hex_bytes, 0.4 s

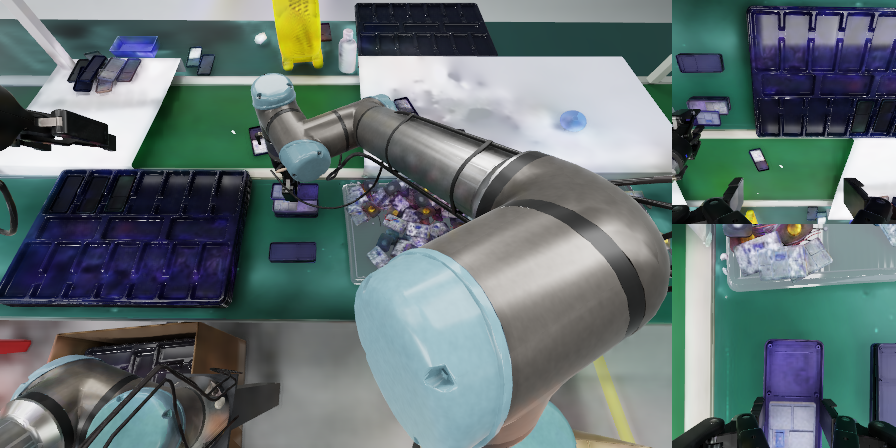R -109 656 441, 0 100 0, -2 0 -100, 52. L -366 326 299, -1 87 49, -100 0 -1, 88. Camera 762, 0 89 46, 100 0 0

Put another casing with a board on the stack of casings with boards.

80D7FC8F47FF80180ADCA800800800800800800000
